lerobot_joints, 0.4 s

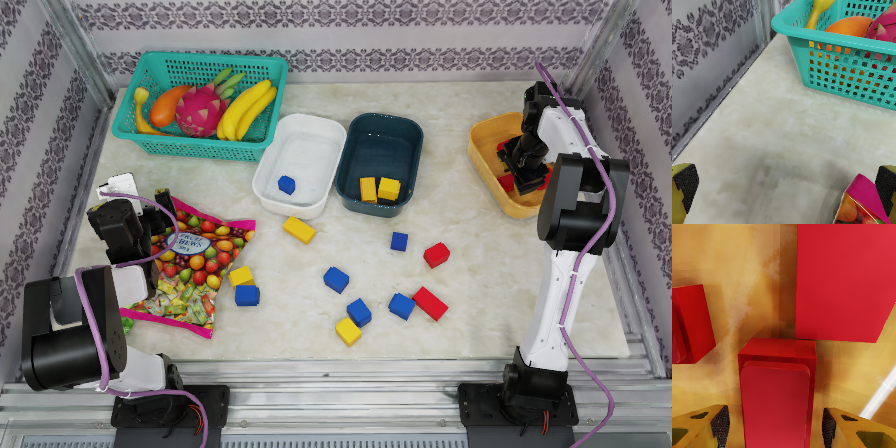R joints -8 132 107 -59 0 61, 467 -374 32, 12 -2 -99, -93 -35 -11, 46. L joints 12 83 22 40 -6 -1, 368 409 108, 88 32 -36, 32 -95 -4, 93. Camera -167 2 953, 49 1 -87, 0 -100 -1
{"right_j1.pos": -8.1, "right_j2.pos": 131.6, "right_j3.pos": 107.3, "right_j4.pos": -58.7, "right_j5.pos": -0.3, "right_j6.pos": 60.8, "right_grip.pos": 49, "left_j1.pos": 12.4, "left_j2.pos": 83.1, "left_j3.pos": 21.8, "left_j4.pos": 40.2, "left_j5.pos": -6.0, "left_j6.pos": -0.6, "left_grip.pos": 100}

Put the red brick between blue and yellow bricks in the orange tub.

{"right_j1.pos": -8.2, "right_j2.pos": 131.2, "right_j3.pos": 107.8, "right_j4.pos": -58.9, "right_j5.pos": 0.1, "right_j6.pos": 60.8, "right_grip.pos": 51, "left_j1.pos": 12.4, "left_j2.pos": 83.1, "left_j3.pos": 21.8, "left_j4.pos": 40.2, "left_j5.pos": -6.0, "left_j6.pos": -0.6, "left_grip.pos": 100}
